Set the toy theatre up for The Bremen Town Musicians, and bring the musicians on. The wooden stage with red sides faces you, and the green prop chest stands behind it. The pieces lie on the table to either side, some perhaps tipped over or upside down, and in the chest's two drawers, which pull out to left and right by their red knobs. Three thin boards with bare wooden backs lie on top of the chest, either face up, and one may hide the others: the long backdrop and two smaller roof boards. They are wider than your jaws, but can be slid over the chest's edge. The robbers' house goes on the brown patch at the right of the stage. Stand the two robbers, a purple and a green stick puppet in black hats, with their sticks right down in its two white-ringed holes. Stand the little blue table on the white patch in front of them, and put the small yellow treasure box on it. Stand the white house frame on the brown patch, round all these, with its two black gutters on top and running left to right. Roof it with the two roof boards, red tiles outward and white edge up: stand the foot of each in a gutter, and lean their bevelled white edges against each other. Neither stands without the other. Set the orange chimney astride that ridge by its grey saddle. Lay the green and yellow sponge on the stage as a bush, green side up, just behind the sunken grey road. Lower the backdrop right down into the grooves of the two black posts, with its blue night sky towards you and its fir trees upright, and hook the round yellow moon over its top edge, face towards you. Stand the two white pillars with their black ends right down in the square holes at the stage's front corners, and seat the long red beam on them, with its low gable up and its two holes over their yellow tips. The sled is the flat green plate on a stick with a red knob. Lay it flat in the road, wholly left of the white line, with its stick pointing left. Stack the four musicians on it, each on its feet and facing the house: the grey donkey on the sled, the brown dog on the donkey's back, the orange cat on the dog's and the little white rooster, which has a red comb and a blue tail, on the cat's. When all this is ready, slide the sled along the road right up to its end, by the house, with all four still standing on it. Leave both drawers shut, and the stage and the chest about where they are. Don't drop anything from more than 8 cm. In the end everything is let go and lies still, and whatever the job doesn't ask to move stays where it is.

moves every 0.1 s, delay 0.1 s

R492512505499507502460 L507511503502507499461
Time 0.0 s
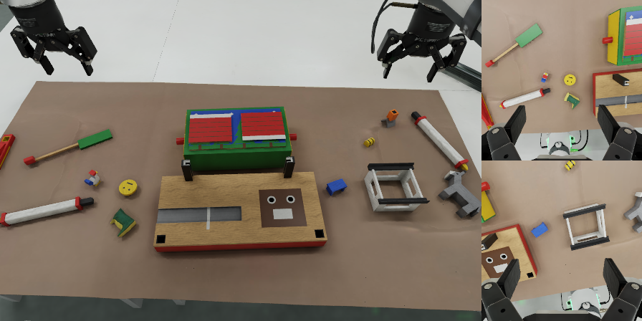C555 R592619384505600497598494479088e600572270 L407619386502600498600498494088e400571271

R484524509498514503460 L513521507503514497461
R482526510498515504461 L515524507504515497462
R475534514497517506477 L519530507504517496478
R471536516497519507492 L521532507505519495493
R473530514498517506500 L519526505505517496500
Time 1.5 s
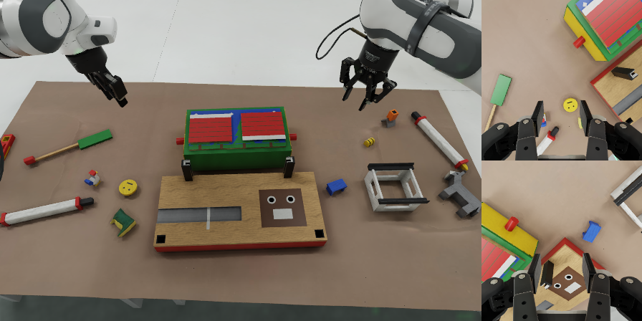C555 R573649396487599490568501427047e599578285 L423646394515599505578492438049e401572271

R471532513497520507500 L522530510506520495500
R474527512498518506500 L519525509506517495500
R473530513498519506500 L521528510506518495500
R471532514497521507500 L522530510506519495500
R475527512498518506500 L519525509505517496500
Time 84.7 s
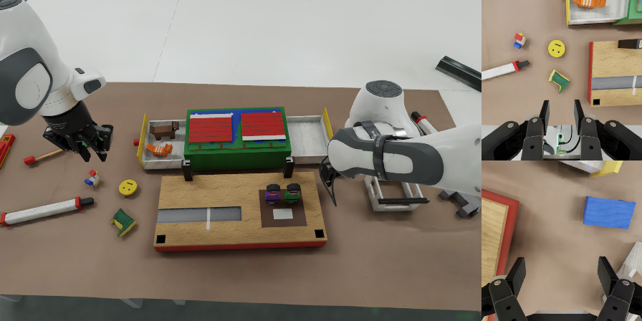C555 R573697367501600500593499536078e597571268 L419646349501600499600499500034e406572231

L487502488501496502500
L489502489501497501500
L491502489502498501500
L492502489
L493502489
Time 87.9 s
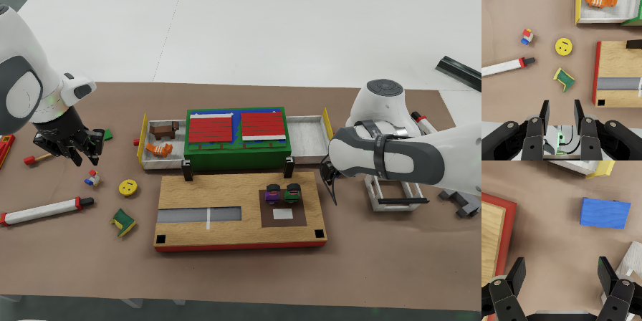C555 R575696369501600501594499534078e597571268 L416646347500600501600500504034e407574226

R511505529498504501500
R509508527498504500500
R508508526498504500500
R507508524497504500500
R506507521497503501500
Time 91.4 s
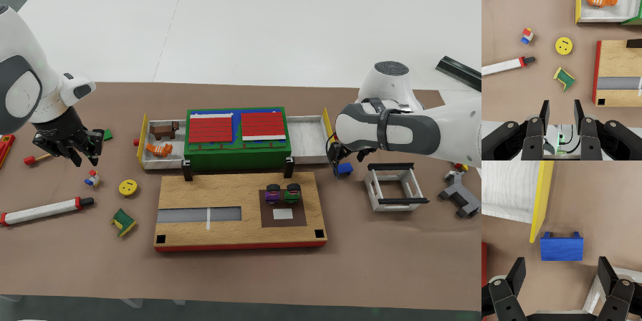C555 R581697382501600499597499525078e599575279 L416646346500600501600500504034e407574226

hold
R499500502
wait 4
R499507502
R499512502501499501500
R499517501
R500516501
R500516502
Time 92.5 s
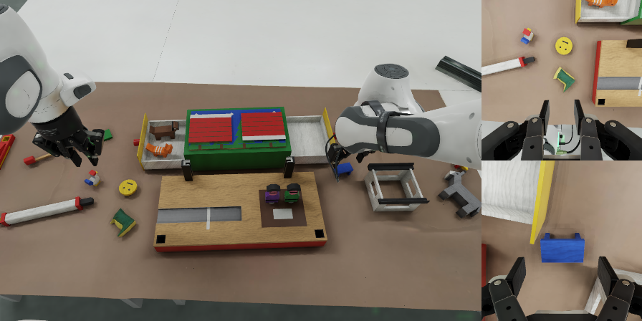C555 R581698382500600501597499526078e599575279 L416646346500600501600500504034e407574226

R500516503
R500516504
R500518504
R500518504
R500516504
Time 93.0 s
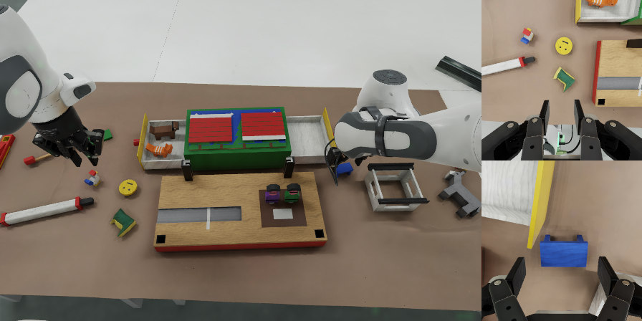C555 R581701382500600501597500526078e599576281 L416646346500600501600500504034e407574226

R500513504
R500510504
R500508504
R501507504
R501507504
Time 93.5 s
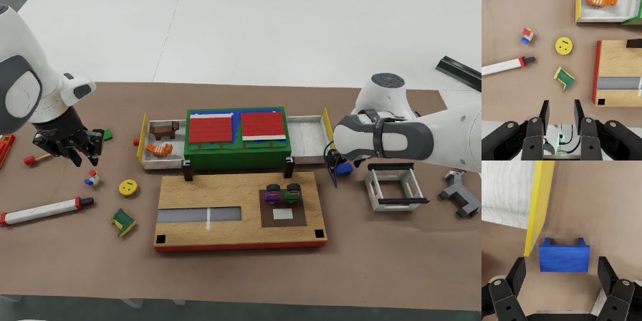C555 R581703382500600501597500526078e599576282 L416646346500600501600500504034e407574226

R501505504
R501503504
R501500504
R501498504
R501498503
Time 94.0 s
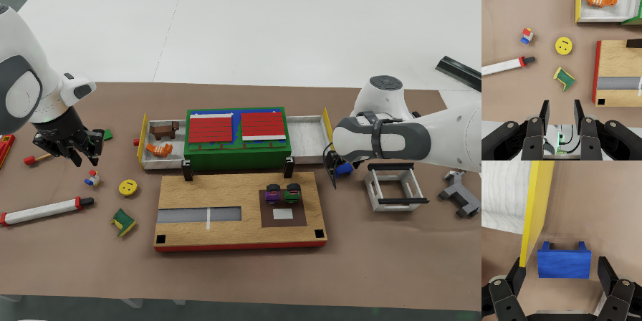C555 R581705382500600500597500526078e599577283 L416646346500600501600500504034e407574226

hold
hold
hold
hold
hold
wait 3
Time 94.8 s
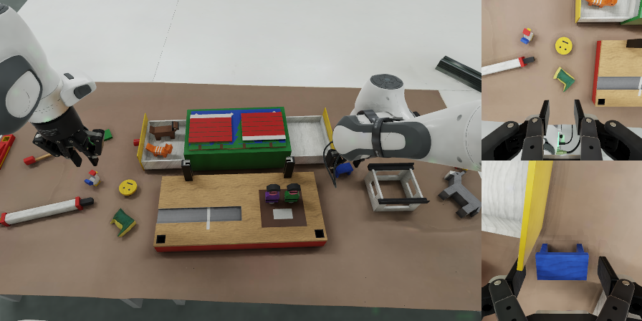C555 R581705383500600500597500526078e599577284 L416646346500600501600500504034e407574226

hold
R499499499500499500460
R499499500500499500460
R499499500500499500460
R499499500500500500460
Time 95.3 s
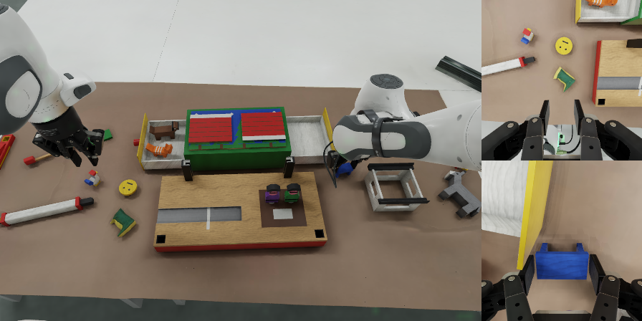C555 R581705383500600500596500526056e599577284 L416646346500600501600500504034e407574226

R499500499500500500460
R499500499500500500460
R499500499500500500460
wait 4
R500484499
R499467498
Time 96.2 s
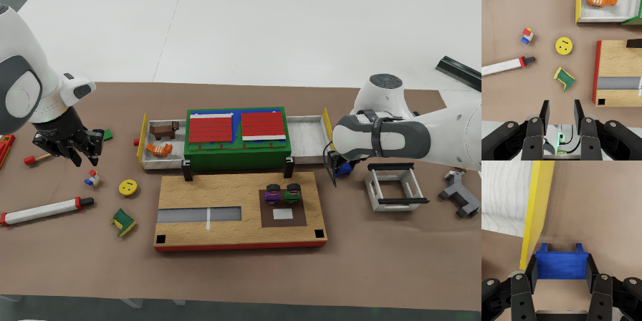C555 R581705383500600500596500527052e599577283 L416646346500600501600500504034e407574226

R494446494500502500490
R488429489501503500490
R483419484501505501490
R478416479501506502490
R475419476501508502490
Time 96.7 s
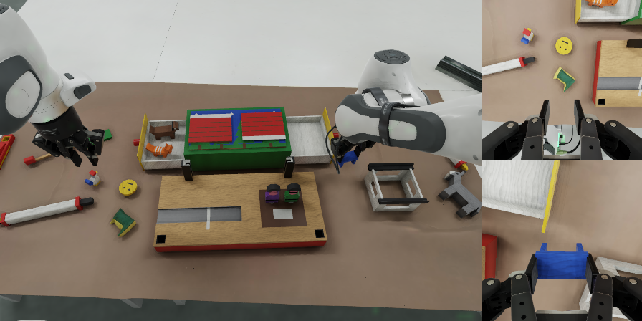C555 R580686382502600499596498527052e598573275 L416646346500600501600500504034e407574226

R473423475501508503490
R466433470501508503490
R459442465500509504490
R455462462500508503490
R455479461500507503490
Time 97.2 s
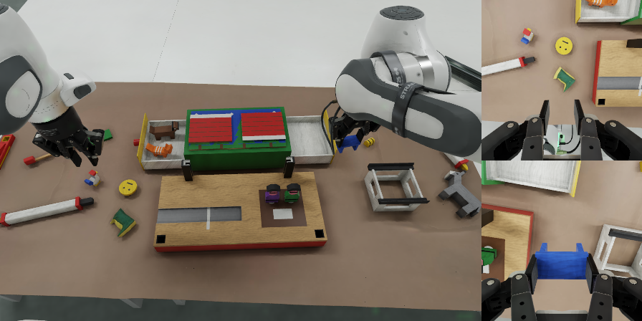C555 R570660373503600500598497521052e596570260 L416646346500600501600500504034e407574226

R456491461500507503490
R469499469500506503490
R471502468500506503490
R470503465500506504490
R465502461500507504490
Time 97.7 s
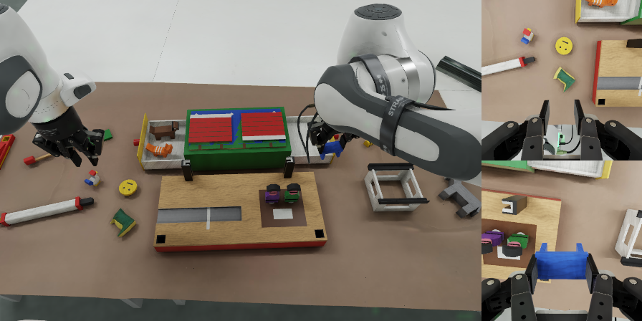C555 R556656364503600500598497517052e595569253 L416646346500600501600500504034e407574226

R472501467500506503490
R472507467501506503490
R472514467501506503490
R469521465501507503490
R476518473501506503490
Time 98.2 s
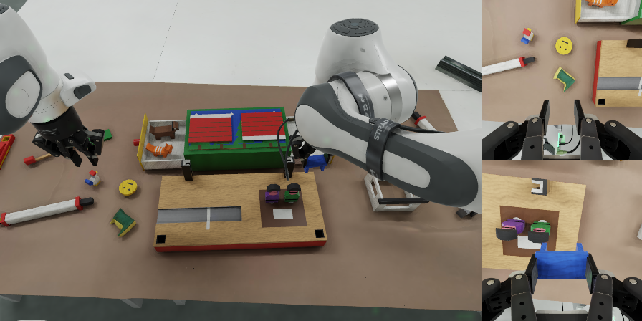C555 R545658354503600499599497514052e594569249 L416646346500600501600500504034e407574226

R479525476501506503490
R482530479502507504490
R481538478502507504490
R484531481501506504490
R484534482501506503490
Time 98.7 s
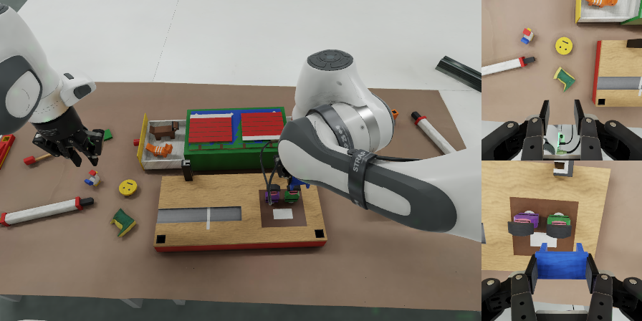C555 R537667348503600500599497511052e593569248 L416646346500600501600500504034e407574226

R484535484501506503490
R484536486501506504490
R484536487500506504490
R488526491500506503490
R490523494500505503490
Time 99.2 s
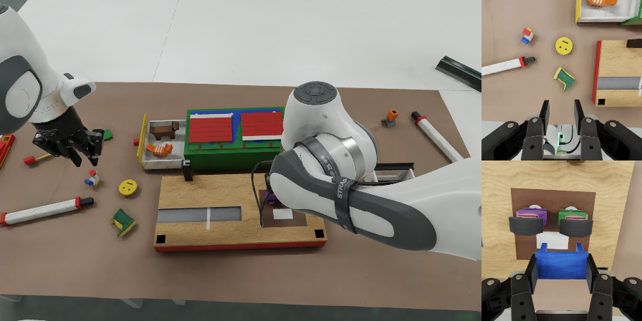C555 R533678343503600501600497509052e592569249 L416646346500600501600500504034e407574226

R492520496500505503490
R493519496500504503490
R494519496500504503490
R495517496501504503490
R495516497501504502490
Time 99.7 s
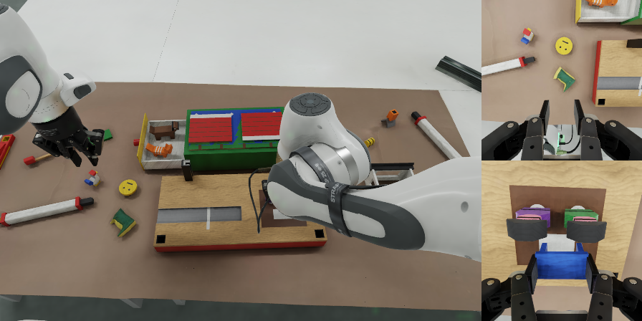C555 R532684342502600500600498508052e591569252 L416646346500600501600500504034e407574226

R495516496501504502490
R495515497501504502490
R495513497501504502490
R496511498501504502490
R497508498501504502490
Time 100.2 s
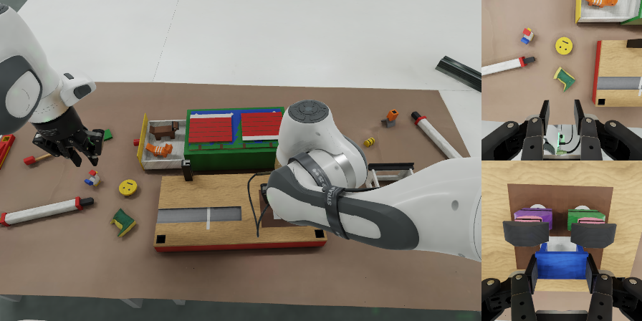C555 R531687341501600500600499507052e591569253 L416646346500600501600500504034e407574226

R497506499501503501490
R497505499501503501490
R497505499501503501490
R498505499501503501490
R499504499
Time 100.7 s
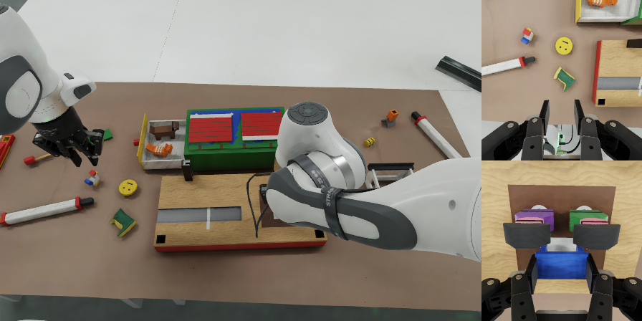C555 R531688341501600500600499506052e591569254 L416646346500600501600500504034e407574226

R500502499
hold
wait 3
R500502500
R500504500
R500507500
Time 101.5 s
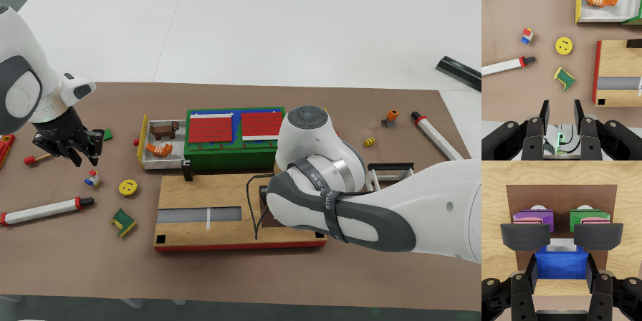C555 R530689341501600501600499504052e591569254 L416646346500600501600500504034e407574226

R500510500
R500511500
R500509500
R500506501
R500503501
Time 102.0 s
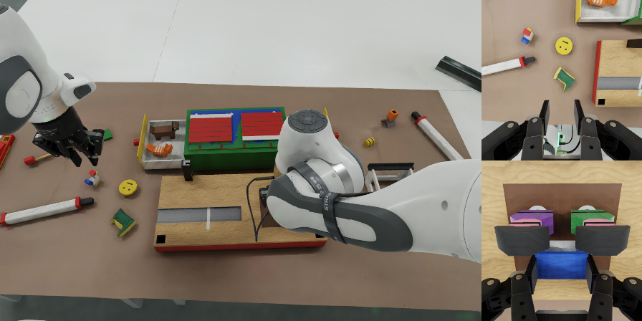C555 R530692341500600501600500504052e590569255 L416646346500600501600500504034e407574226

hold
hold
hold
R501501501500500500518
R501501501500500500518
R501501501500500500518
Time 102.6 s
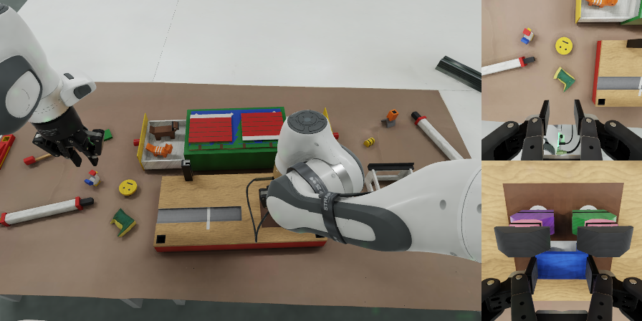C555 R530692341500600500600500504054e590569255 L416646346500600501600500504034e407574226

R501501501500500500513
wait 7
R500492500
R499484499
R500472499
R500460499
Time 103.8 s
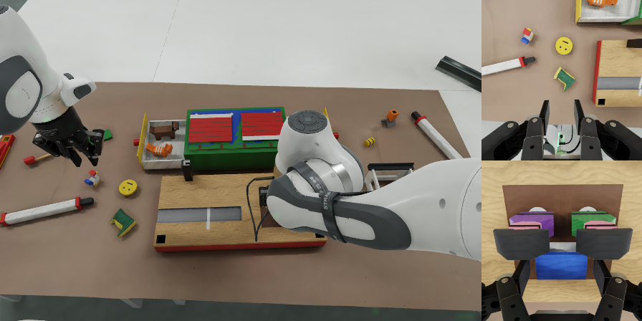C555 R530692341500600501600500504070e590569255 L416646346500600500600500504034e407574226

R501450497
R502445496
R512450504499498501500
R522458513498496501500
R530466520498494502500
